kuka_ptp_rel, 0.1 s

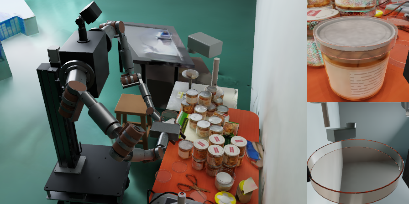R joints -24 37 -20 -93 -147 41 29, 436 -200 281, 9 99 -7, -100 9 2, 70. L joints -105 -102 143 -50 119 21 -129, 499 -121 78, 68 -71 -17, -73 -69 -1, 72. Camera 493 -1562 1330, -8 82 -56, 99 10 0

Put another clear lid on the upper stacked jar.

R: GRIP(68.2)
L: PTP_REL {A1 -0.11, A2 0.10, A3 0.12, A4 0.16, A5 0.14, A6 0.09, A7 -0.33}
